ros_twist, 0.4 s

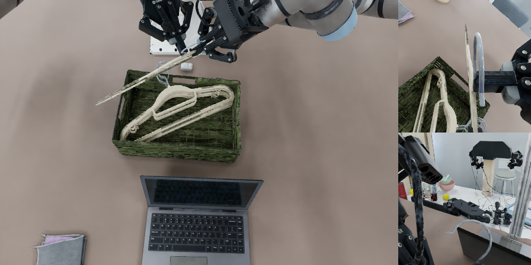R 460 -7 399, 77 43 -47, 48 -88 0, 2. L 425 28 353, -8 -68 -73, -77 -43 47, 5. Camera 855 -11 824, -42 7 -91, 5 100 5

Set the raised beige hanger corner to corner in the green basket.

right_twist: {linear: {x: -0.005, y: -0.002, z: 0.006}, angular: {x: 0.00, y: 0.00, z: 0.00}}
right_gripper: {position: 0.036}
left_twist: {linear: {x: 0.000, y: 0.000, z: 0.000}, angular: {x: 0.00, y: 0.00, z: 0.00}}
left_gripper: {position: 0.000}
